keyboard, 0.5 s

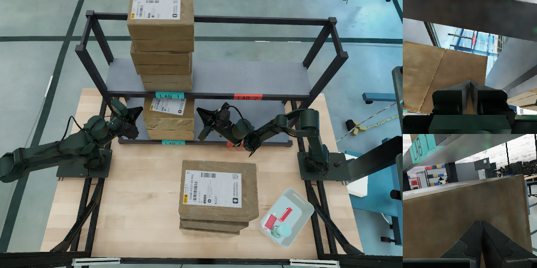R 14 834 498, -80 -18 57, 55 16 82, 0. L -219 828 497, 67 10 74, -6 -98 19, 0. Camera 1028, 2 90 43, 100 -3 0

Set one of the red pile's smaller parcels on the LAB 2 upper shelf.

R> d19 r27 s33 i2 q1 l2 L> a1 r25 s37 k2 e3
